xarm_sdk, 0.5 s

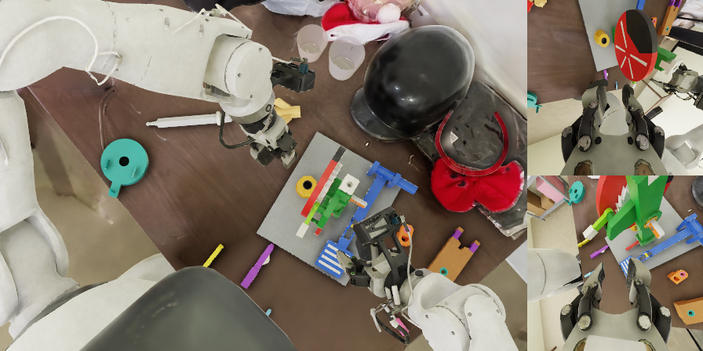R 350 -67 179, -6 72 -69, 89 -27 -36, 39. L 379 124 229, -3 -47 -88, 19 -87 46, 23. Camera 203 -3 1264, 13 12 -98, 69 -72 0
right.set_servo_cartesian([350.1, -66.7, 178.5, -152.5, -38.9, 55.2])
right.set_gripper_position(277)
left.set_servo_cartesian([378.9, 123.8, 228.7, 152.4, 6.6, 8.9])
left.set_gripper_position(166)

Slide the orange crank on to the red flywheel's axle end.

right.set_servo_cartesian([362.5, -77.1, 170.1, -172.4, -45.2, 83.4])
right.set_gripper_position(280)
left.set_servo_cartesian([379.0, 123.8, 228.8, 152.4, 6.6, 8.9])
left.set_gripper_position(167)
